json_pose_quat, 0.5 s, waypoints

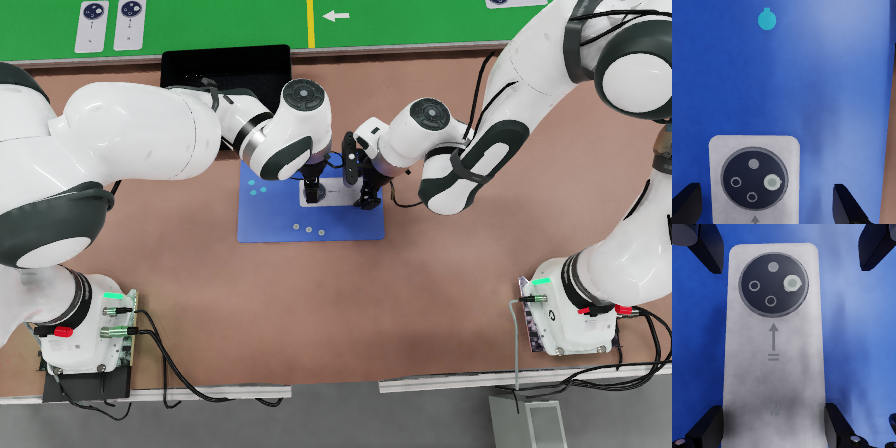R 256 -76 9, 0 33 -94, 100 1 0, 73. L 270 30 36, -1 1 -100, 100 0 -1, 90. Camera -158 -8 1029, 31 -1 -95, -4 -100 0
{"right": {"position": [0.256, -0.076, 0.009], "rotation": [0.120, -0.693, -0.701, -0.119], "gripper": 0.073}, "left": {"position": [0.270, 0.030, 0.036], "rotation": [0.006, -0.707, -0.707, 0.000], "gripper": 0.090}}

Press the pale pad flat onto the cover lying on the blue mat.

{"right": {"position": [0.256, -0.077, 0.011], "rotation": [0.121, -0.693, -0.701, -0.117], "gripper": 0.090}, "left": {"position": [0.271, 0.029, 0.037], "rotation": [0.003, -0.707, -0.707, 0.001]}}
